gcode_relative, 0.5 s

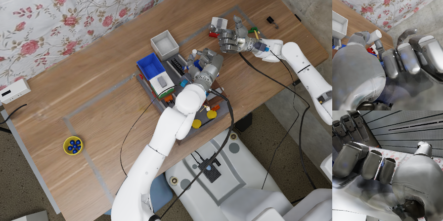R 569 -189 387, 1 39 92, -38 -85 36, 67, tips -71 -123 238, -67 -203 238, -29 -143 139, -8 -143 134, 11 -149 126. L 569 -67 308, 96 -11 -28, -10 -99 3, 13, tips -60 156 217, -60 179 220, -33 153 124, -12 156 120, 8 161 112. Camera 275 271 1205, 20 -14 -97, -58 -81 0

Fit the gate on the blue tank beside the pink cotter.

T1 G91 G1 X0.0 Y0.0 Z0.0 A0.0 B0.0 C0.0 S69.3
T2 G91 G1 X-1.1 Y0.4 Z-12.9 A0.7 B-0.1 C-0.1 S0.0
